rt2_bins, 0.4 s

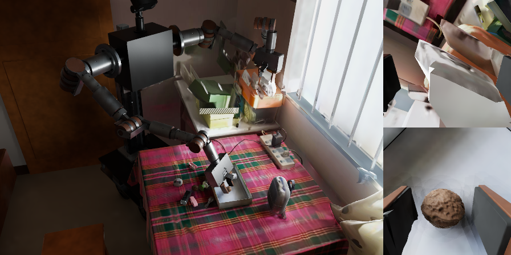R 698 -86 29, 42 18 -89, 26 -96 -7, 43. L 478 427 344, 0 2 -100, -100 -3 0, 72. Camera 1400 -949 1117, -61 55 -56, 67 74 0

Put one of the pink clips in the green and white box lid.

0 130 128 139 128 128 128 109 128 128 128 128 128 128 1
